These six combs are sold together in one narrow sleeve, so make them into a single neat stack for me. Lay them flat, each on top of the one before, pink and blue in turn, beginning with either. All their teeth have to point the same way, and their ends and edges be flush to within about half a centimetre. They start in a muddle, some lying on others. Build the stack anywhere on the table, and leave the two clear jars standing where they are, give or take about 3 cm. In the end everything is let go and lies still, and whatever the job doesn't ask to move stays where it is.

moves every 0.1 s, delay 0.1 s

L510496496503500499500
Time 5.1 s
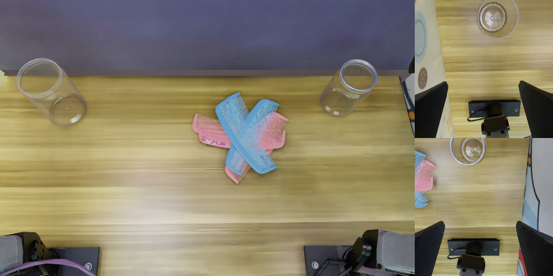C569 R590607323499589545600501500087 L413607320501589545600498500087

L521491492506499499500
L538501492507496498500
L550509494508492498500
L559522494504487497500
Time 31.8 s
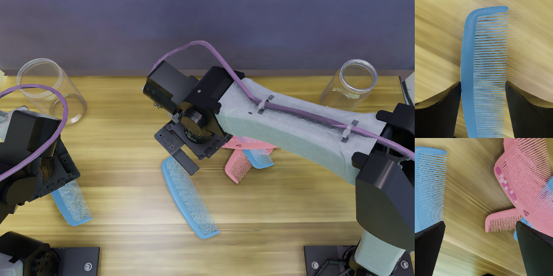C569 R507666309492599513565496576086 L426670295474587543586500551054

R532494547496440492486
R518498531498456496492
R510503520499470499500
R502507508499483500500
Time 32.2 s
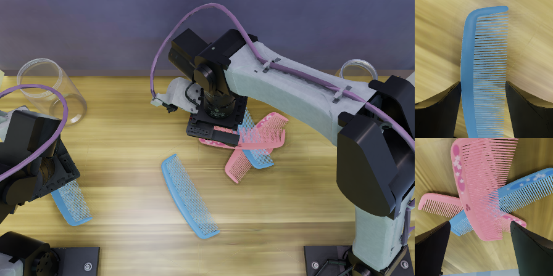C569 R518668321499600502518498598073 L426670295474587543586500551054

R499508499499491500500
R497508496499496500500
R497506494
R496502496
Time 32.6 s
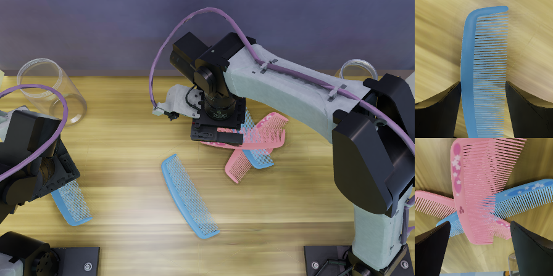C569 R518670322500600502509498600073 L426670295474587543586500551054

R498501497
hold
hold
hold
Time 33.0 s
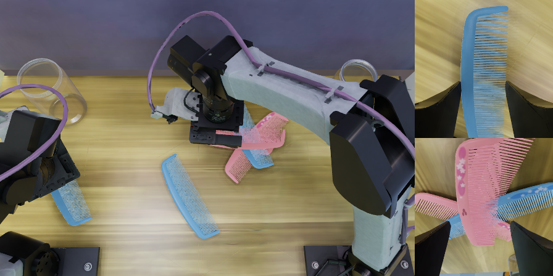C569 R518670321500600501508499600073 L426670295474587543586500551054

hold
R495498501499500499500
R492496503500499498500
R493508501499499497500
R497518499499499496500
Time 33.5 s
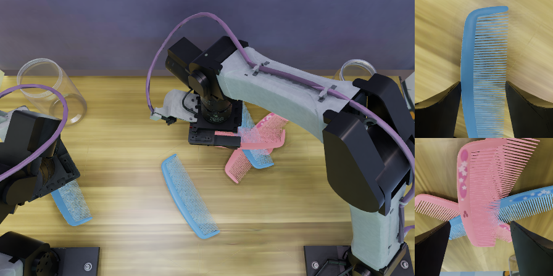C569 R517672320502600499507501600073 L426670295474587543586500551054

R500519499499500496500
R502517500
R502510500
R502505501
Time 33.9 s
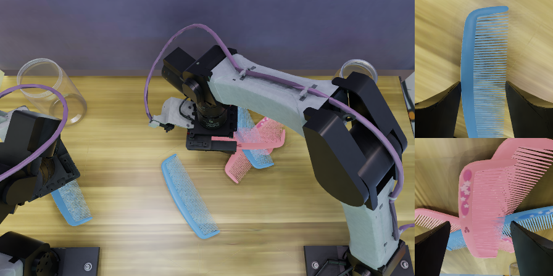C569 R517678320505600497506503600073 L426670295474587543586500551054

R501502501
R502501501
R502501501
R502501501
hold
R501501500501501499471
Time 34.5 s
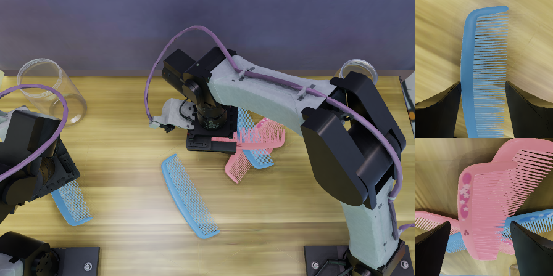C569 R517678320505600497506502600073 L426670295474587543586500551054

R501501500501501499471
R500500499500500500483
R500500499500500500490
R500500499500500500491
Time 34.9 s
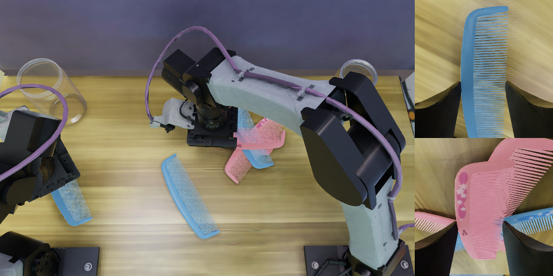C569 R517678320506600499506501600053 L426670295474587543586500551054

R500500499500500500491
R496481504503500503490
R491462508506500506490
R488455507506504507490
R485451506507508509490
R475457497508524511490
R468465486506539512490
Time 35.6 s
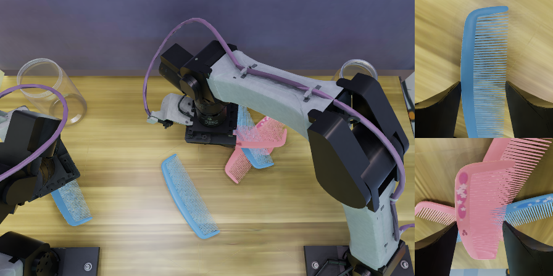C569 R516673320506600499511500599053 L426670295474587543586500551054

R467477473503554511490
R469485464501563510490
R472485467501561509490
R475484472501556509490
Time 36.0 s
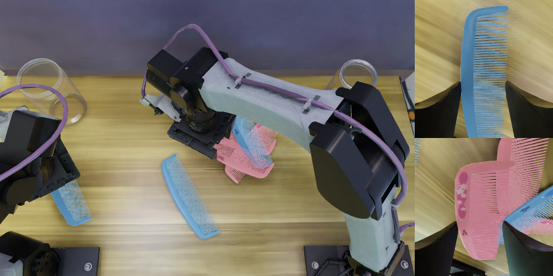C569 R509671310502600501555498583053 L426670295474587543586500551054

R479485484502541508490
R485485492502528507490
R490494496501516505490
R494502498500508503490
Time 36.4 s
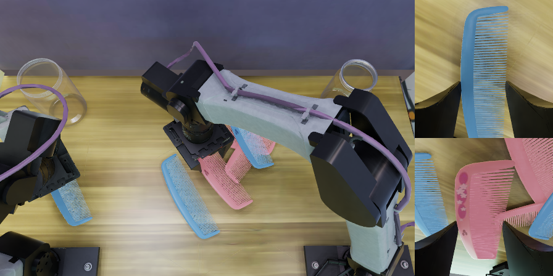C569 R505673304501600501583498556053 L426670295474587543586500551054

R496503498499504502490
R497504498499502501490
R497503499
R498502499
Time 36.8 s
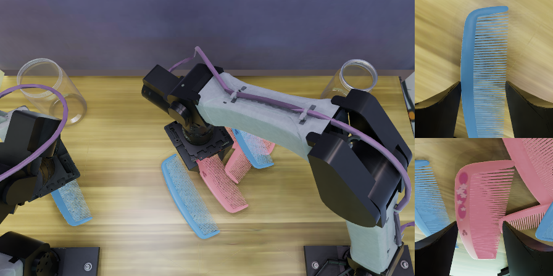C569 R504674304501600502586498551053 L426670295474587543586500551054

R498500499
R497498500
R497498500
R497498500
R497498500
R497498500
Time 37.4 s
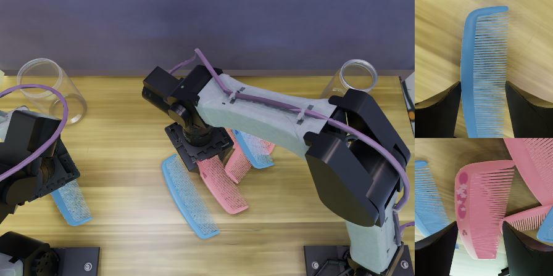C569 R504675304501600501586498551053 L426670295474587543586500551054

R497498501
R498498501
R498498501
R498498501
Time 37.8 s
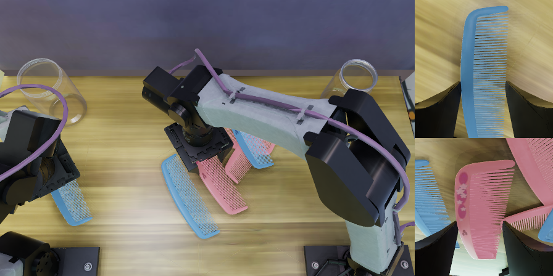C569 R504675303501600500586499551053 L426670295474587543586500551054

R498498502
R490493500501500502490
R481488499502500503490
R471489488
R466494477
R469501472
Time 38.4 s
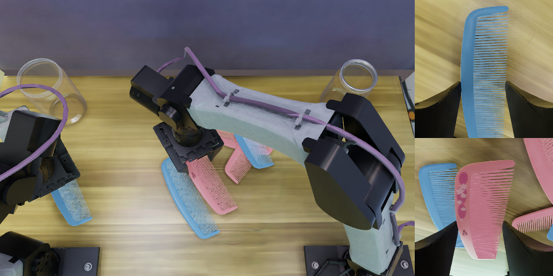C569 R497672302497600503585501552053 L426670295474587543586500551054

R472505474
R486512482498503498490
R497519488498503497490
R503518494498503497490
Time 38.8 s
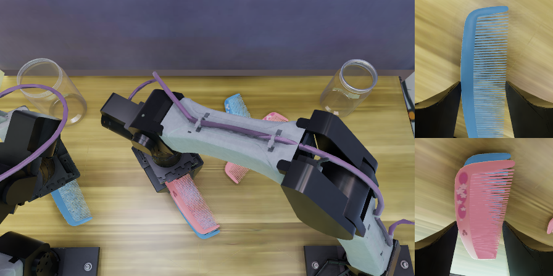C569 R489674293497600502585501553053 L426670295474587543586500551054

R506517496499502497490
R507513496498501497490
R507510496499501497490
R507508497499500497490
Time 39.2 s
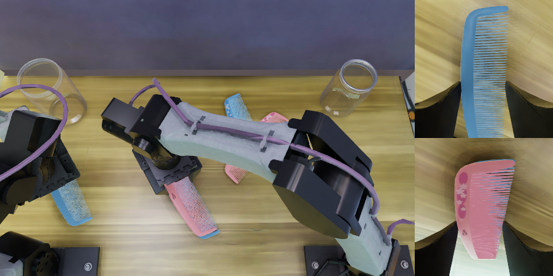C569 R488677293497600501586501551053 L426670295474587543586500551054

R507507497499500497490
R507507497499500497490
R507507497499500497490
R505506498
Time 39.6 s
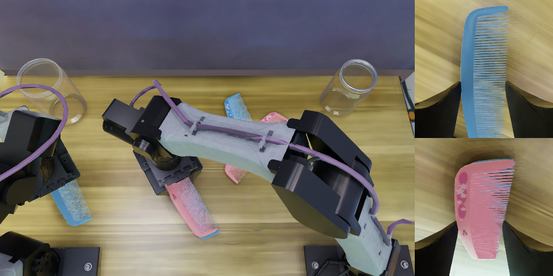C569 R489678292498600501586501551053 L426670295474587543586500551054

R503504499
R502502499
hold
hold
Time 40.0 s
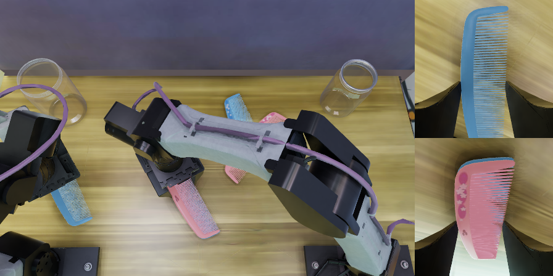C569 R490679292500600500586500551053 L426670295474587543586500551054

hold
hold
R500499500500500500534
R499499500500500500534
R500499500500500500523
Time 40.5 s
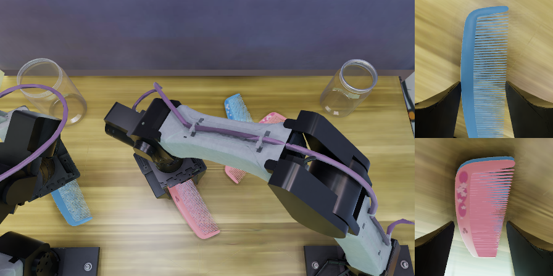C569 R490679292500600500586500551074 L426670295474587543586500551054

hold
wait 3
R494477504502500504500
R489454506504500508500
R494443517506500509500
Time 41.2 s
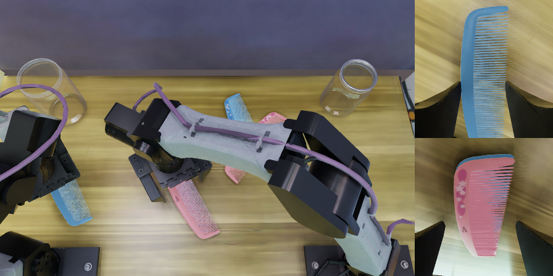C569 R491678291502600499586499551086 L426670295474587543586500551054

R500436528508501511500
R521451539513502512500
R541469551518504511500
R560483558522505509500
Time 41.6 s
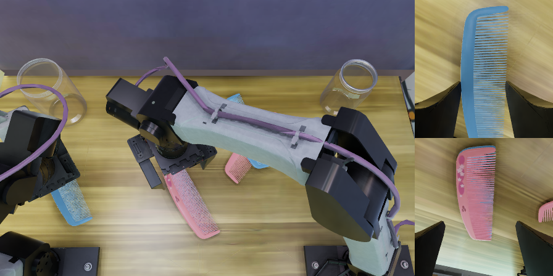C569 R494666300490599508588505547086 L426670295474587543586500551054

R567488562524506507500
R567488562526505506486
R565487561527505505486
R556487549523503503492
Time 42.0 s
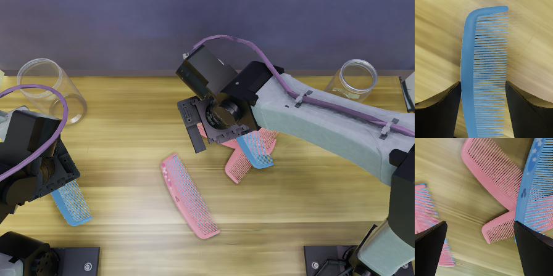C569 R511666318481594530592505540077 L426670295474587543586500551054

R548488539519502501500
R532492525513500499500
R521494516510499498500
R508506505504498497500
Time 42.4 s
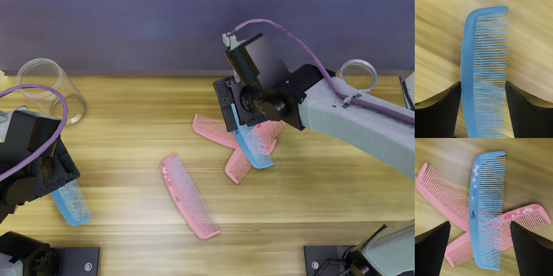C569 R523666329480587546593503536073 L426670295474587543586500551054

R502516499500499497500
R500513498
R500511497
R500504498
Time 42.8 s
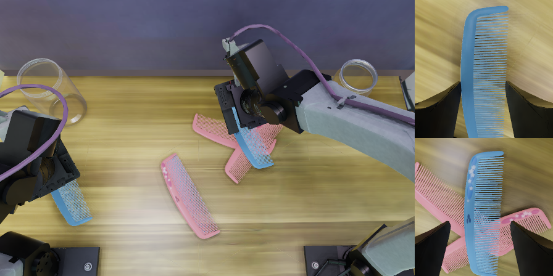C569 R524669329481587546593501538073 L426670295474587543586500551054

hold
R502500502
R502500503
R502500503
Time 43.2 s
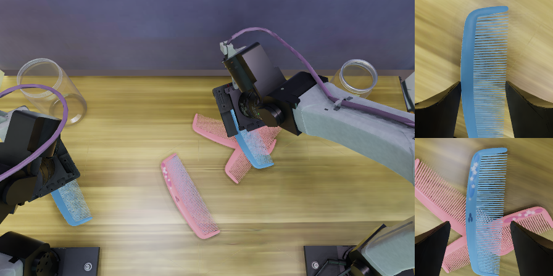C569 R523670328481587545593501538073 L426670295474587543586500551054

R502501502
hold
hold
hold
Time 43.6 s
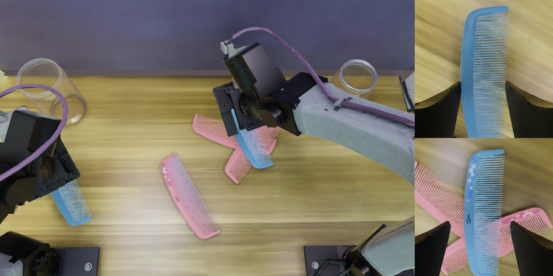C569 R523670329482587546593500537073 L426670295474587543586500551054

hold
hold
R496497505499500499500
R493495510498501497500
R490500514498501497500
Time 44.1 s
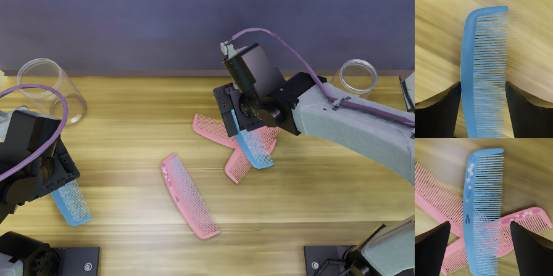C569 R524671329484588545593499537073 L426670295474587543586500551054

R487502518501501498500
R495512507500500498500
R502519497498500497500
R503512496
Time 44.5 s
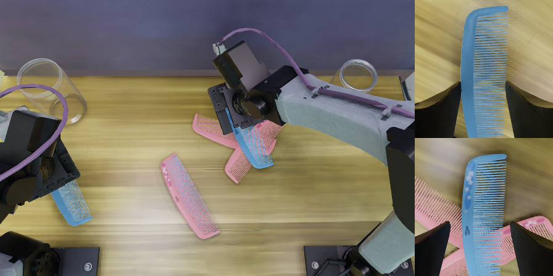C569 R522676331488590543593496536073 L426670295474587543586500551054

R504509495
R500503499
hold
hold
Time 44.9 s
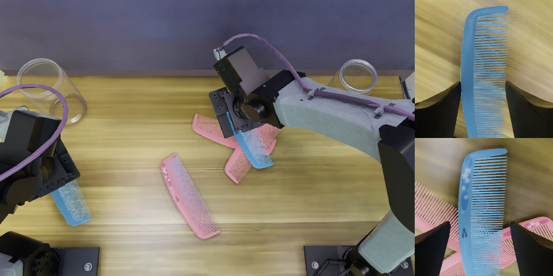C569 R523678330489590541593495536073 L426670295474587543586500551054

hold
R499500500500500500470
R499500500500500500470
R500500500500500500483
R500500501500500500491
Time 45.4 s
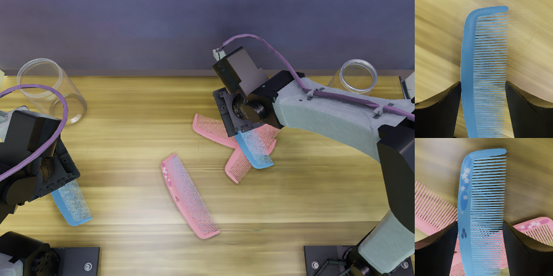C569 R523678330489590541593495536053 L426670295474587543586500551054

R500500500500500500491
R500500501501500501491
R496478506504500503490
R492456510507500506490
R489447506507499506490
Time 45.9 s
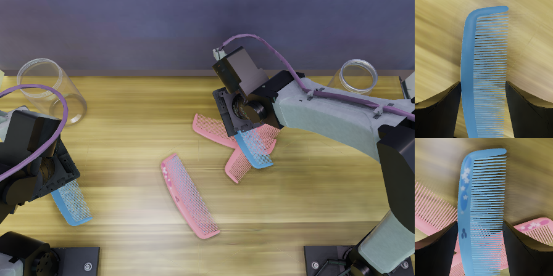C569 R523678330489591541593494536054 L426670295474587543586500551054

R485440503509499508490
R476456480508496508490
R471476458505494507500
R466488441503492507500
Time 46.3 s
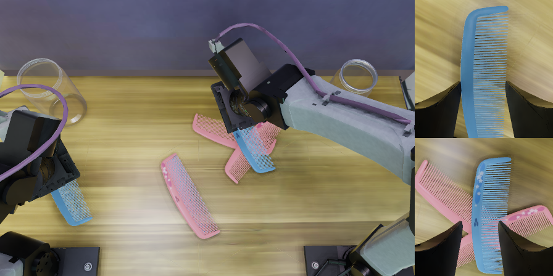C569 R519667326484588544592496540043 L426670295474587543586500551054

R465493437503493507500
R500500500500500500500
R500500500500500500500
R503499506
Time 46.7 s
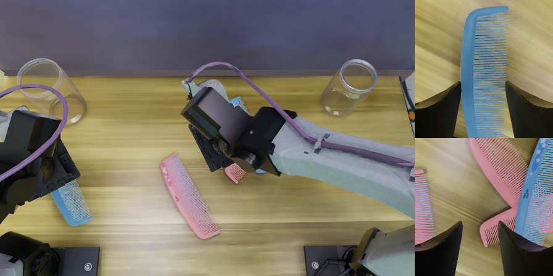C569 R511669311479588542588498547043 L426670295474587543586500551054

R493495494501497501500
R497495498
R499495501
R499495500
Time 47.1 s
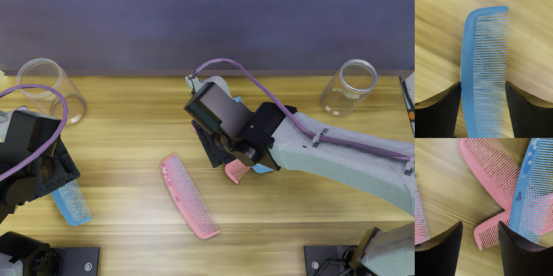C569 R511669311480588542588498548043 L426670295474587543586500551054

R499495500
R499495500
R499495501
R500489513502500503530
R501482525502500505530
R509484534501501504517
R515486539500503503500
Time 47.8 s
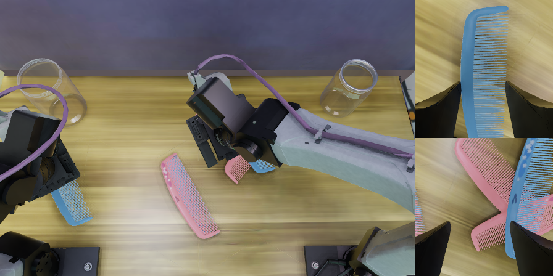C569 R512668314479588543589498546072 L426670295474587543586500551054

R520493538499503501500
R519498537498502501500
R515504536498501501500
R512508534498501502500
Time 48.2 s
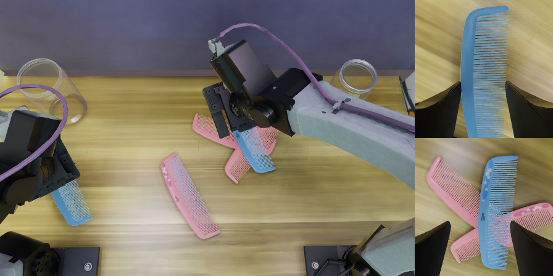C569 R519665327481587545592499539072 L426670295474587543586500551054

R510522520497500501500
R510535507496499499500
R505536496495498498500
R503536489494498497500
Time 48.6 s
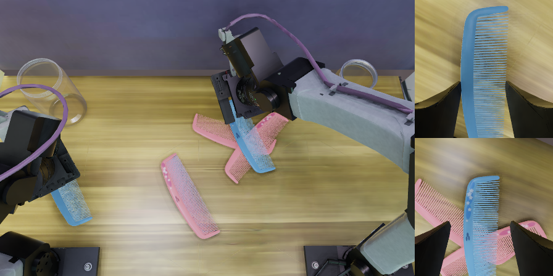C569 R522670334481587546593500537072 L426670295474587543586500551054

R499525491496499499500
R497516493
R498513493497499499500
R499512494497500499500
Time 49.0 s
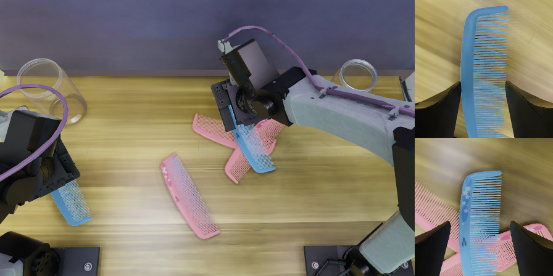C569 R523675333482588544593500538072 L426670295474587543586500551054

R500512495497500500500
R500511495497500500500
R500511495497500499500
R501511495497500499500
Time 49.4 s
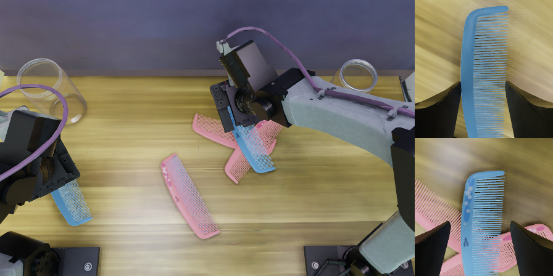C569 R522675332482588544593500538072 L426670295474587543586500551054

R500509496
R500505497
hold
hold
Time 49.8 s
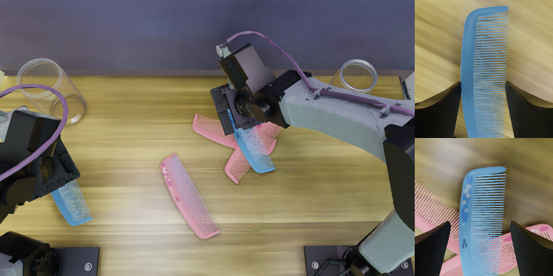C569 R523678331483589542593500538072 L426670295474587543586500551054

hold
R500503500
R500505500
R500505499
R501503499
